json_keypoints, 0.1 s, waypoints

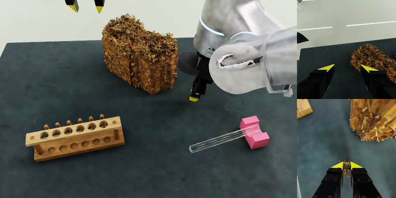R 669 -102 39, 3 22 -98, 97 -24 -3, 13. L 838 206 234, 26 -3 -96, -11 -99 0, 59. Camera 90 17 692, 66 2 -75, 0 -100 -3
{"right": {"points": [666.0, -128.1, 155.7, 653.4, -97.9, 39.2, 685.1, -105.6, 38.3]}, "left": {"points": [806.8, 209.4, 350.2, 833.9, 166.6, 234.4, 842.7, 245.4, 234.5]}}

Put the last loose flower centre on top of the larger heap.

{"right": {"points": [663.3, -92.8, 281.3, 670.1, -66.6, 164.0, 686.2, -78.5, 163.9]}, "left": {"points": [783.8, 327.5, 351.1, 813.4, 285.3, 235.7, 819.6, 364.9, 235.7]}}
